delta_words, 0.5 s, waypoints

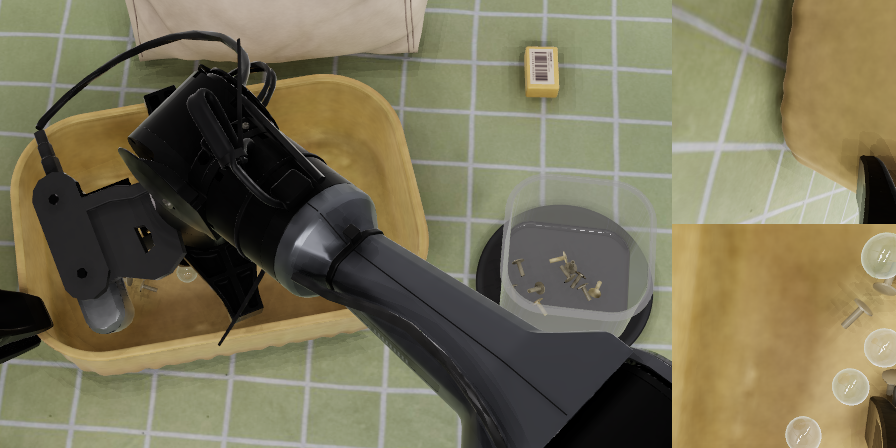R -93 849 372, -9 98 20, -38 -21 90, 7. L -191 800 292, 73 58 37, 51 -82 26, 13. Camera 865, -1 91 40, 100 1 0

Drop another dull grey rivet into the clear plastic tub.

R right 35 up 88 near 6 tipaway 2 tipleft 1 close 5 L right 0 tipaway 0 close 1
